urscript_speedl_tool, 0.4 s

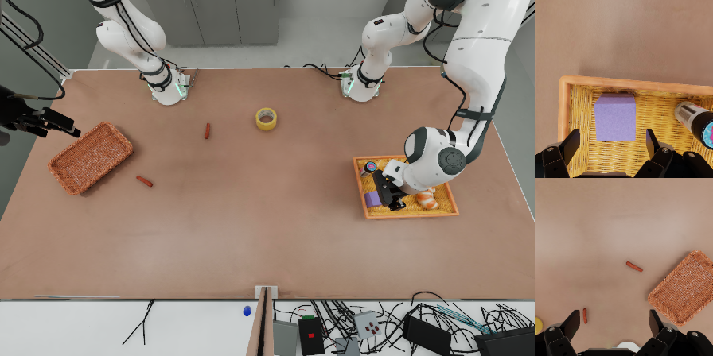R -545 471 288, 3 100 8, -100 2 3, 89. L 462 834 213, 0 100 0, -13 0 99, 82. Camera 938, -1 94 33, 100 1 0

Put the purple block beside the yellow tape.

speedl(in_tool([0.000, 0.000, 0.000, 0.00, 0.00, 0.00]), a=5) # right
rq_move(2) # right
speedl(in_tool([0.007, 0.002, 0.084, -0.01, 0.01, -0.02]), a=5) # left
rq_move(20) # left
